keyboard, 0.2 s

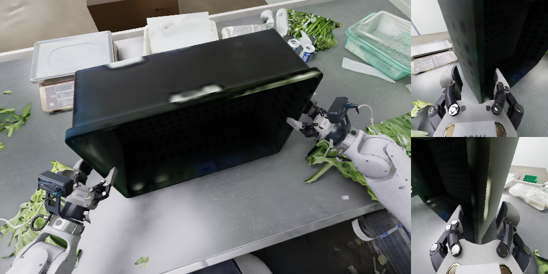R 274 563 390, -78 1 62, 62 1 78, 76. L -280 563 216, 29 1 96, 96 -1 -29, 75. Camera 798, 0 88 47, 100 0 0

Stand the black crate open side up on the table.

R> a1 f5 w1 x1 L> f5 w1 x1
